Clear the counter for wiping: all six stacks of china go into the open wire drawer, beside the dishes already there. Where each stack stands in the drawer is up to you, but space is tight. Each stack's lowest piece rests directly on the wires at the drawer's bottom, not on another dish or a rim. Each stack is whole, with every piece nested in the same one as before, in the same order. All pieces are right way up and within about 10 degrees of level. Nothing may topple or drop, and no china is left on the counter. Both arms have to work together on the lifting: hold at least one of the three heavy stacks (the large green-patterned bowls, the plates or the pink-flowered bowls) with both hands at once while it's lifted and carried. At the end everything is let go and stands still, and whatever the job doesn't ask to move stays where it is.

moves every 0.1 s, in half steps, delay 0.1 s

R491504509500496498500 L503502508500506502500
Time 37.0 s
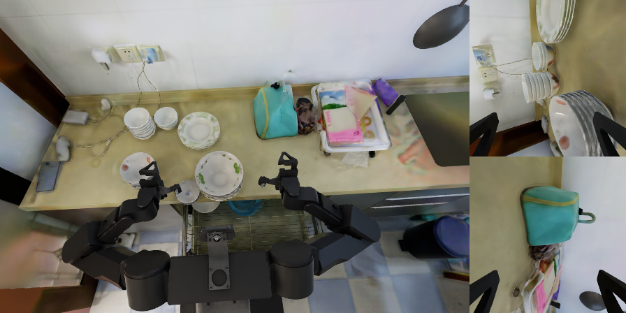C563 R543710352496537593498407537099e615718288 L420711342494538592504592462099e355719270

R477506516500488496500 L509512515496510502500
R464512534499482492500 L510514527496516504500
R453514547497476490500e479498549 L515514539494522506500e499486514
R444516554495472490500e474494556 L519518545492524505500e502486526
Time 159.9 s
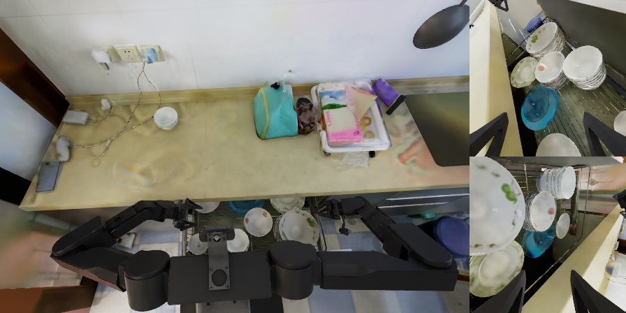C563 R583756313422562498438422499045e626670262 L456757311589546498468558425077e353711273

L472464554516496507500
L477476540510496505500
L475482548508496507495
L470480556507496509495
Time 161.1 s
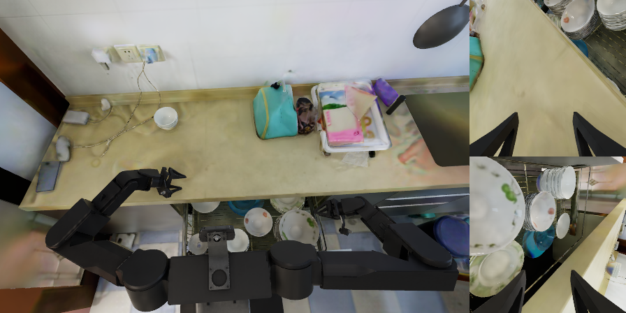C563 R583756313422562498438422499045e626670262 L439740344578561517462567436057e353700280

L484488555506494506494e512508527
L482490561505494508494e514506531
L479482577506492506500
L484488557504494506500
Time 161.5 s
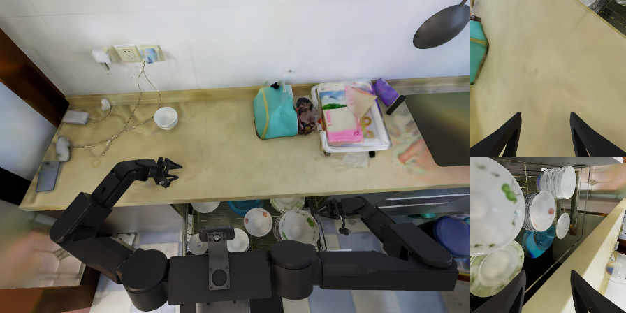C563 R583756313422562498438422499045e626670262 L435737355573564523460568438051e355700285

L482494555501494508495
L478502557501494512495
L477494573503492510500
L486500551501494508500
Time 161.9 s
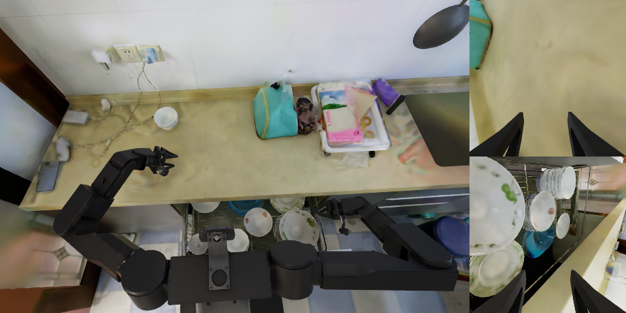C563 R583756313422562498438422499045e626670262 L429733367567568530459568439046e357697290

L483506549499492510494
L476508556499492514494
L473500570499490514500
L482500551499494508500
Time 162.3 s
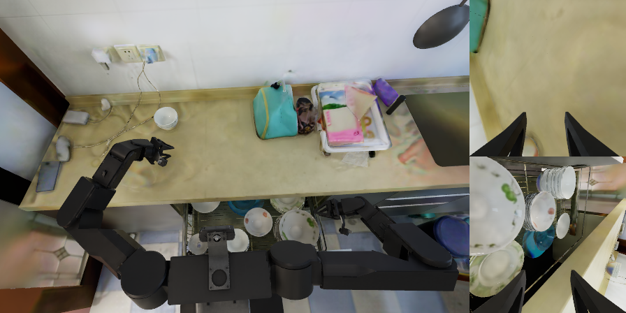C563 R583756313422562498438422499045e626670262 L424731378560572535457566438040e360694296

L481506549497494510500
L470512556497490516500
L471504570497488516500
L483504549497492512500
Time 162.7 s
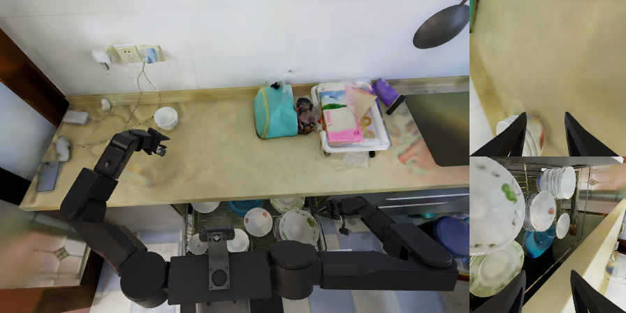C563 R583756313422562498438422499045e626670262 L418730388552576539455563436040e364690302

L475508548495490512500
L466512554495490516500
L463504568495488518500
L479504549495490514500
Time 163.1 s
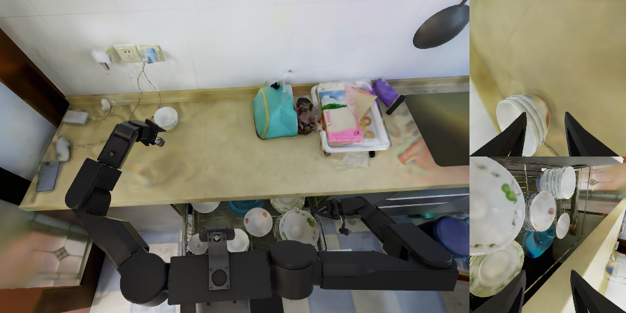C563 R583756313422562498438422499045e626670262 L413729397543580541454559433040e368686308

L477504540495490512500
L475508536493492512500
L475506538493492512500
L484502533495494510500
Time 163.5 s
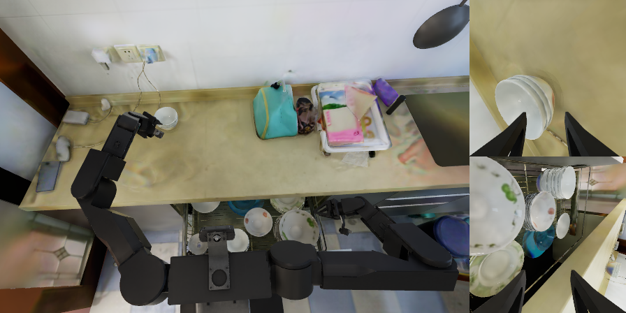C563 R583756313422562498438422499045e626670262 L407728406533585541454553429040e375680315

L486506525497494508500
L489508515498496506500
L493508512496496506500
L495504514496498506500
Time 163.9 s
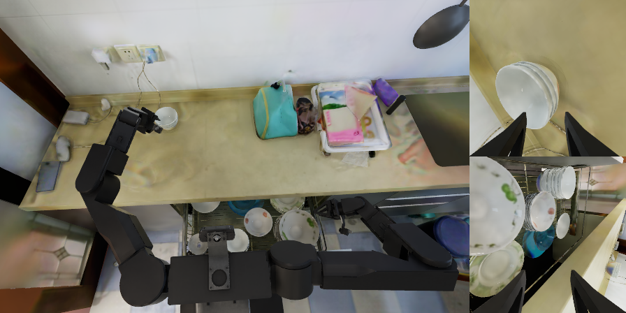C563 R583756313422562498438422499045e626670262 L404727410529586542454551427040e379678318

L499502516498498506500
L495504516498498506500
L493506514498498506500
L493506514498496506500
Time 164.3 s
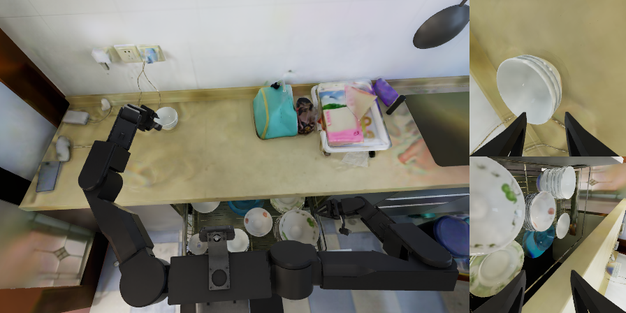C563 R583756313422562498438422499045e626670262 L403726413527587541454549426040e382676320

L499506508
L502506504
L504506502
L504508502
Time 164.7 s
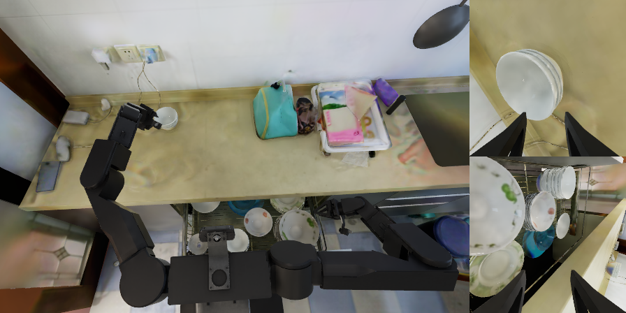C563 R583756313422562498438422499045e626670262 L402726414525587542455549425040e383675321

L504508502
L506508500
L506506500
L502504500
hold
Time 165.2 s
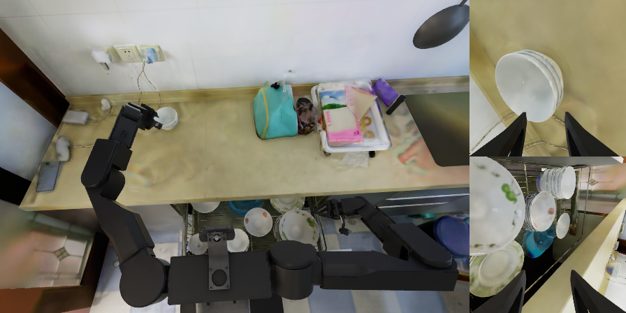C563 R583756313422562498438422499045e626670262 L402727414525588541454548425040e384675322

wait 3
L500514500
L500526500
L502538500
L502552498
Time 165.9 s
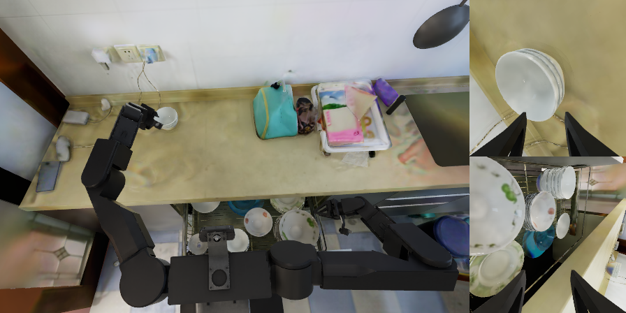C563 R583756313422562498438422499045e626670262 L402727415524588542454548426040e384676322

L506558500
L510552507
L513544511
L511546511
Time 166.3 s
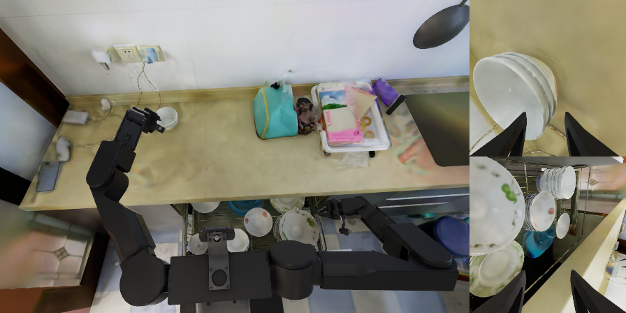C563 R583756313422562498438422499045e626670262 L403736416523588541453547426040e386680323

L507544509
L505540508
L504524504498498498495
L502514500498500498495
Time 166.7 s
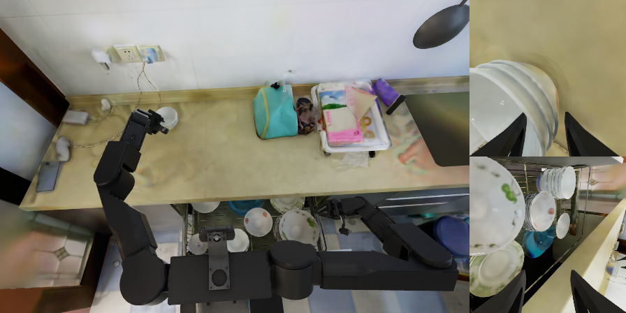C563 R583756313422562498438422499045e626670262 L404742418524588541453548426039e389683326

L500510498498500498490
L498510496498500500490
L502508496498500500490
L504508498500500498490
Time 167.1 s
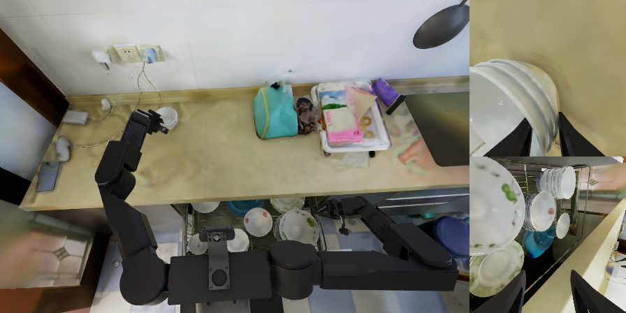C563 R583756313422562498438422499045e626670262 L404742419524588541454548425025e390683326

L504508498500500498490
L502508496498500498490
L500502498500500500492
L500498500500500500494
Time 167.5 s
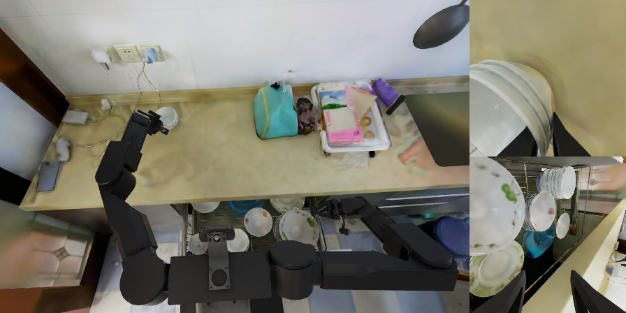C563 R583756313422562498438422499045e626670262 L404744418524588540454547425012e390684326

L500496502502500498495
L500494502502500500495
L500494502502500500495
L504494502500500500495
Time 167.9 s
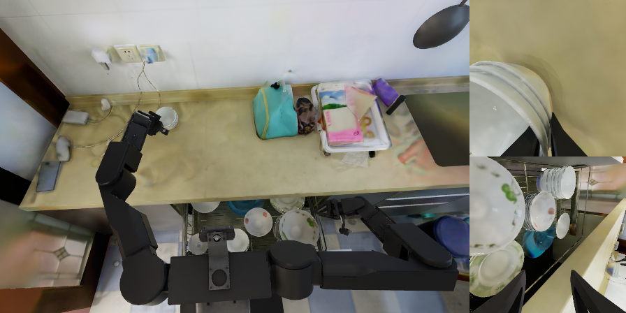C563 R583756313422562498438422499045e626670262 L404744418524588540454547425009e390684326

L502488502500500500505
L498484500
L500472500
L500458502
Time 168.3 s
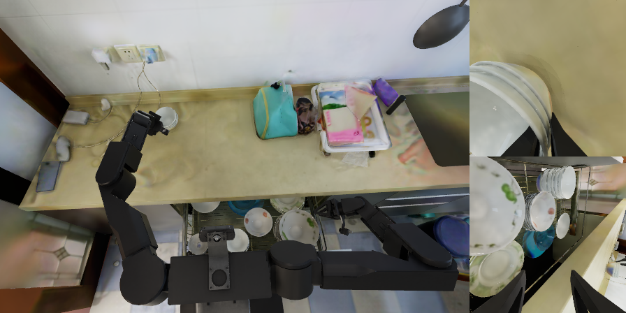C563 R583756313422562498438422499045e626670262 L404744418524589540454546424009e390684326

L502440506
L499424510506502500500
L501430514508502501500
L497450512508502503500
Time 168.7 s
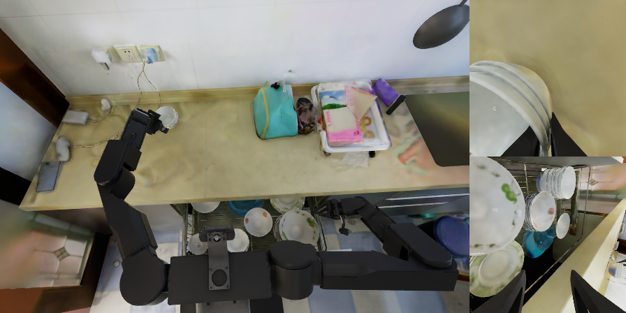C563 R583756313422562498438422499045e626670262 L405739417525589538455545423009e390681326

L494474506
L496480504
L494478506
L492480505
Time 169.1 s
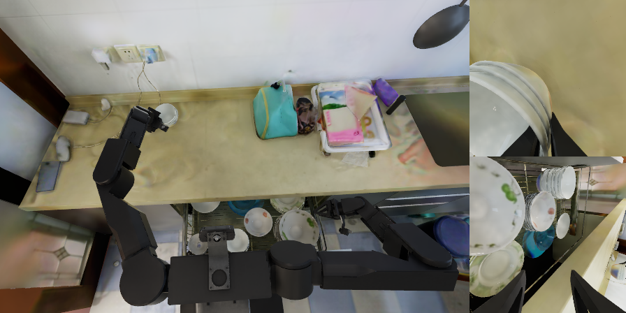C563 R583756313422562498438422499045e626670262 L406737417525589539454546424009e390680326

L492478505
L494480506
L496488504
L498496502
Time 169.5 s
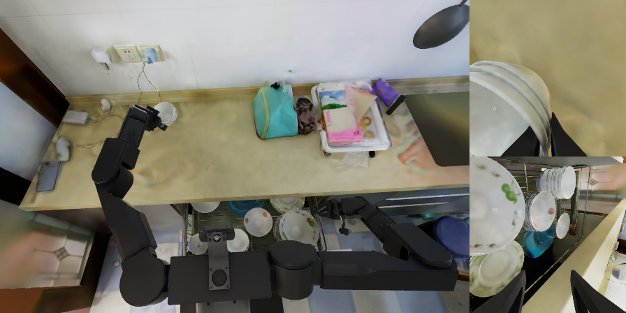C563 R583756313422562498438422499045e626670262 L405735418524588540454547425009e389679326

hold
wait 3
L507502486500504500500
L512502475500508498500
L519502451502516498500
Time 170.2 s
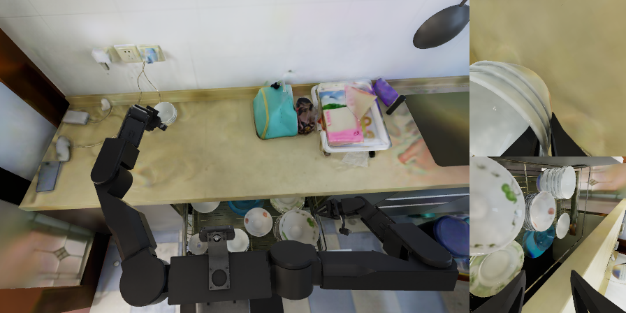C563 R583756313422562498438422499045e626670262 L404734417524589540452547425009e388679324

L529504436502522496500
L542506423500526494500
L546506421500524496500
L545502427502524496500
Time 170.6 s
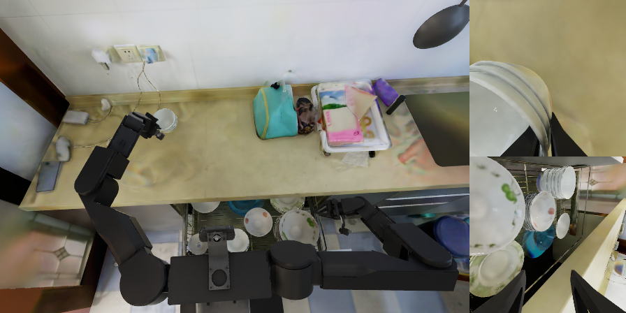C563 R583756313422562498438422499045e626670262 L406734405529588538445548432009e377680316

L543498427502524494500
L539500425502522494500
L538500422500520496500
L528502446500514496500
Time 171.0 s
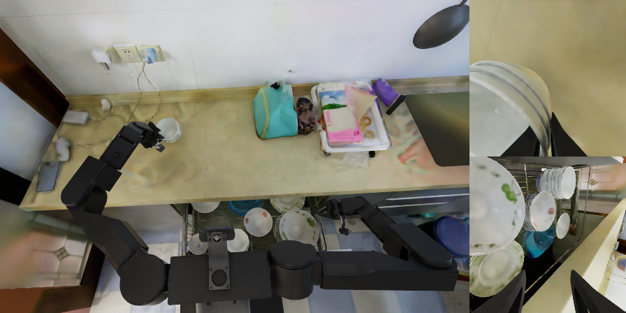C563 R583756313422562498438422499045e626670262 L412733392535587535437549440009e368681308

L530500446502514496500
L531498436502516496500
L532500418500518496500
L526502444500512496500
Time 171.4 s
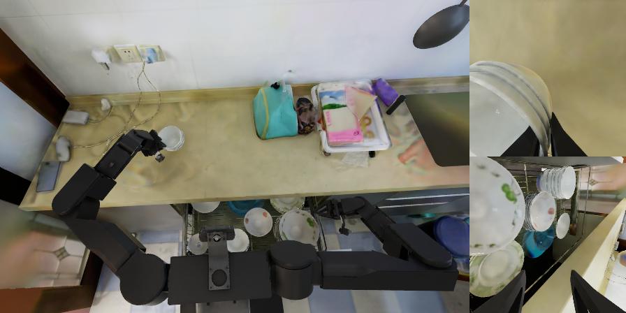C563 R583756313422562498438422499045e626670262 L416732381539586533432550447009e363681301

L528502446500514496500
L528502438500516496500
L530502420500518496500
L522504441500512496500
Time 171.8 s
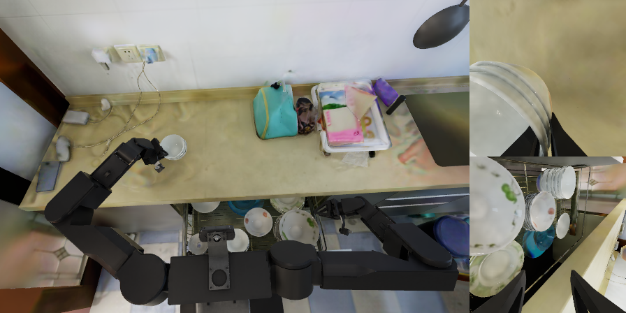C563 R583756313422562498438422499045e626670262 L420732370542586529428551453009e359682295

L524504444500512496500
L525504436500514496500
L528504418500516496500
L522506441498512498500
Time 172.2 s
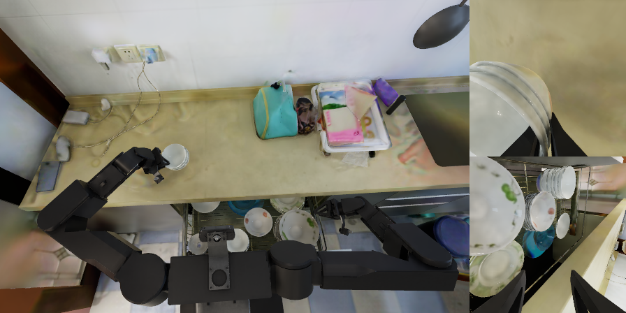C563 R583756313422562498438422499045e626670262 L423732359546585526425553460009e356682289

L522508443500512498500
L525510436500514498500
L524512415498516498500
L520512437498512498500
